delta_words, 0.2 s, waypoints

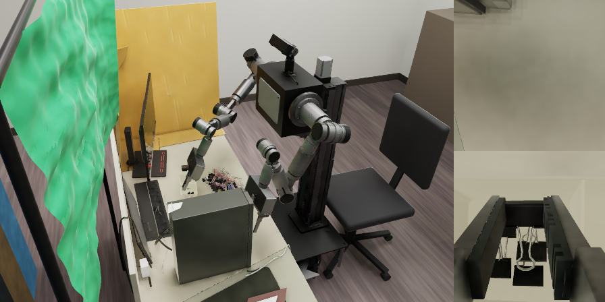R -200 1218 1484, -43 89 -13, -16 7 98, 19. L 94 1145 1176, -24 96 -10, -36 1 93, 92. Camera 1274, 0 56 83, 100 0 0

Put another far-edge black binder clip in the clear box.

R down 15 tipaway 0 close 7 L right 0 tipaway 0
